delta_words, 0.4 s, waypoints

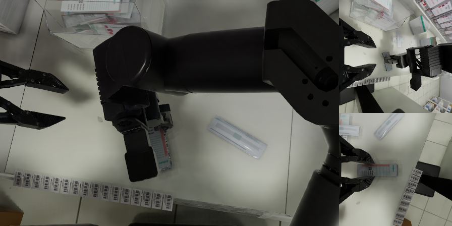R -171 823 187, 0 100 1, -98 0 -21, 36. L -320 689 208, 72 70 -4, -5 0 -100, 49. Camera 856, -16 95 25, 99 17 0

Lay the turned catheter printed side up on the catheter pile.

R near 1 tipaway 0 open 14 L right 3 up 1 tipright 1 open 1
